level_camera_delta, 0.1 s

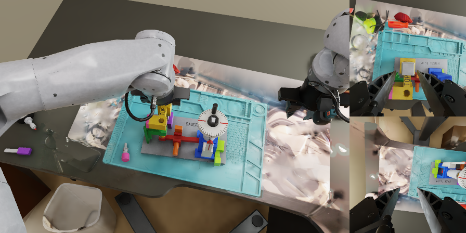R 291 573 312, -1 100 1, -99 -1 12, 37. L -32 642 385, 2 97 24, 100 0 -10, 47. Camera 790, 0 88 48, 100 0 0

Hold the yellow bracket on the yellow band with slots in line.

R464481509501499499507 L500465495501500499501
